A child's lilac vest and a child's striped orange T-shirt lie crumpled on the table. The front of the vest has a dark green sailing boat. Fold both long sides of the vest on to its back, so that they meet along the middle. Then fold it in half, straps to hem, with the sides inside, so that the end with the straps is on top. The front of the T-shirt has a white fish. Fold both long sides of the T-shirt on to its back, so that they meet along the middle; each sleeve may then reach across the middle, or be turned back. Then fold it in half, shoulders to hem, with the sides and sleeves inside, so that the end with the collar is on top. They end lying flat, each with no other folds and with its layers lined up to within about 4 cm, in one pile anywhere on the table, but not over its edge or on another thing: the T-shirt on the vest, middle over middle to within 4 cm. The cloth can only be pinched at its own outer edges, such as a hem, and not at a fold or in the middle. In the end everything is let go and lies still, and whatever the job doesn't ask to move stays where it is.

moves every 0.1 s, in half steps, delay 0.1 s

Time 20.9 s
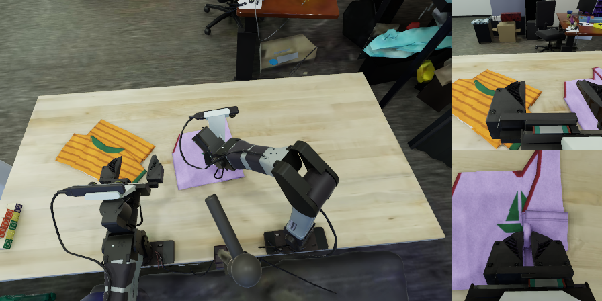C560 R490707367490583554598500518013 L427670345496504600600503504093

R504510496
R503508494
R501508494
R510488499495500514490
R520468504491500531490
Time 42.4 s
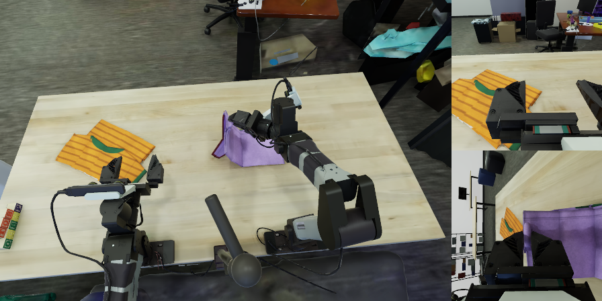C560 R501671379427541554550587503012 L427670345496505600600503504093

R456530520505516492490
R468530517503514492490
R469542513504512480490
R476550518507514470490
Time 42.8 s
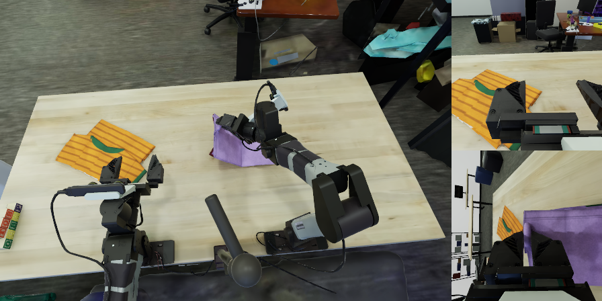C560 R491676378428542554553585504012 L427670345496505600600503504093

R472562520509514467490
R466568517509512467490
R474562522509512467490
R476554526511514465490
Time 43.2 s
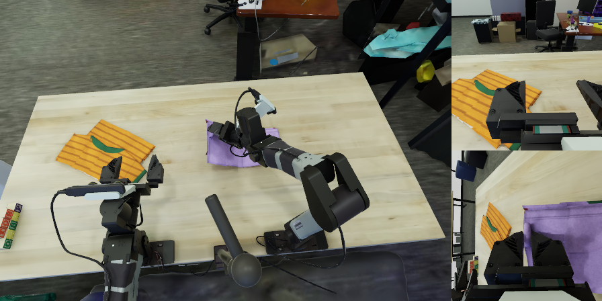C560 R483686377434552554565576505012 L427670345496505600600503504093

R476542526514514457490
R474534522514512449490
R474534518511512443490
R481536516511512439490
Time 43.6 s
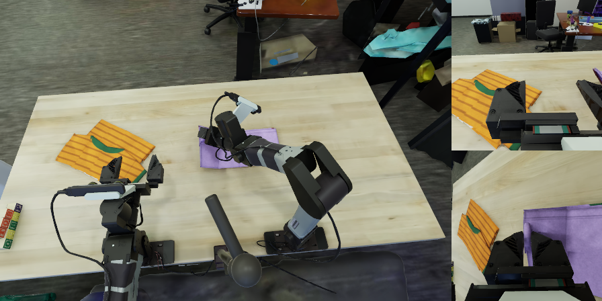C560 R475693378445561557577563508012 L427670345496505600600503504093

R487544513510514435490
R495552508508514430490
R515544507507514446490
R523542508506514450490
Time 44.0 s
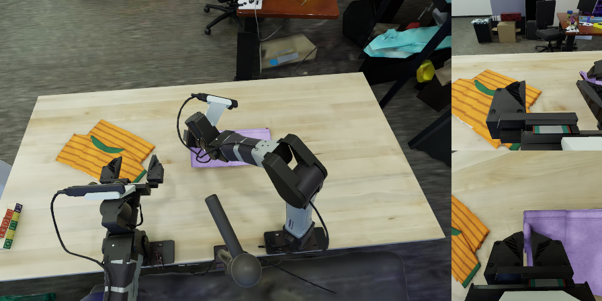C560 R466696379459569559589543511012 L427670345496505600600503504093

R527538508506514452490
R517534512508512453490
R518526504507510462490
R522522500507508466490
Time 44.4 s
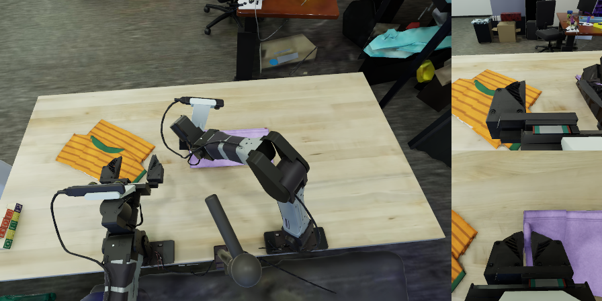C560 R463702380475575561596524511012 L427670345496505600600503504093

R526518504507510468490
R521518508507510468490
R518520506507508468490
R518520504507508468490
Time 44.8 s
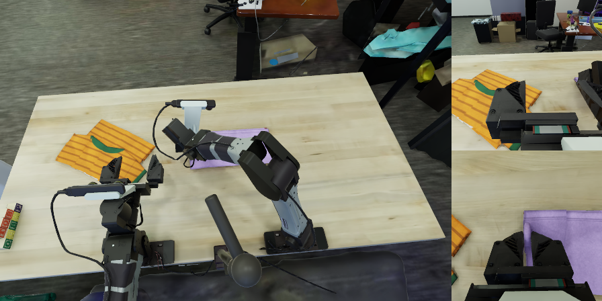C560 R462704380482576562598514511012 L427670345496505600600503504093

R518518504507508468490
R522514504506508474490
R526508502506508478490
R530506503506508482490
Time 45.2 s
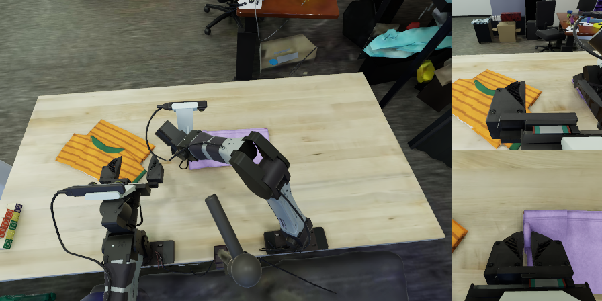C560 R461706380488577562599506511012 L427670345496505600600503504093

R528502504505508484490
R526504504507506487490
R524504504507506487490
R522506502505506488490
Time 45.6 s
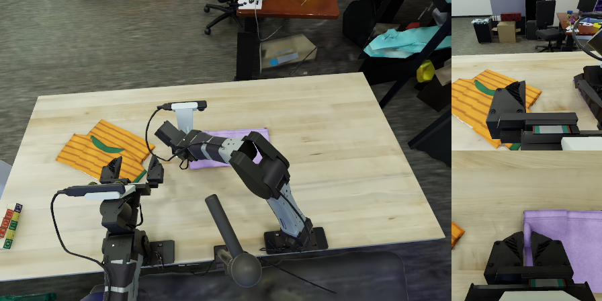C560 R462706380491577563599504510012 L427670345496505600600503504093

R518506502503504490490
R514506501501504494490
R508502501
hold
